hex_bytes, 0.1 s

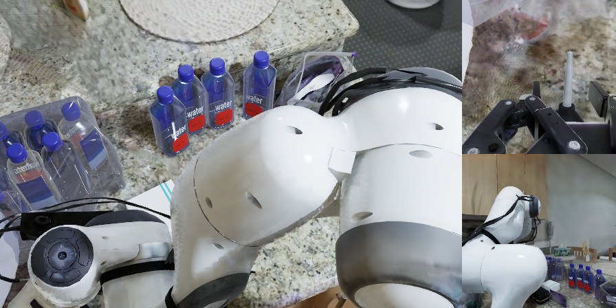R -265 893 298, -21 96 20, 97 19 12, 56. Camera 929, 0 84 55, 100 0 0

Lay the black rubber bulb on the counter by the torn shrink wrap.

800800800800800800004
